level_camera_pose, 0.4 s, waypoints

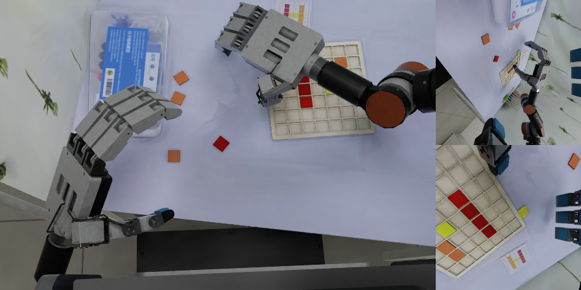R 89 853 402, 20 97 10, 34 3 -94, 108, tips -102 -43 147, -142 -172 142, -114 -190 139, -85 -206 137. L -96 722 152, 76 62 19, -4 -26 97, 141, tips -105 37 147, -155 202 129, -125 219 128, -94 233 128. Camera 907, 0 96 28, 100 0 0
R522713350520597510534503406108t500500500i500500500m500500500r500500500 L476681288576562519496474597141t500500500i500500500m500500500r500500500

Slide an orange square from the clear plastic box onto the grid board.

R504714336514599507527503404113m501501500r501501500 L476681288576562519496474597142m500499500
